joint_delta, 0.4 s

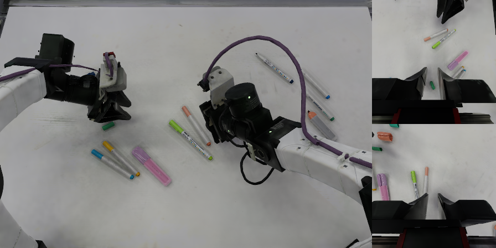R joints 35 97 49 6 -1 -2, 342 -60 62, 59 45 -67, 60 -80 -1, 24. L joints -5 108 71 -39 58 71, 358 148 92, 6 -85 -52, -99 -9 4, 33. Camera 4 1 802, 41 1 -91, 1 -100 -1

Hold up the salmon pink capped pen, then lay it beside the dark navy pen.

R549498487550575551501 L496476489500511504501
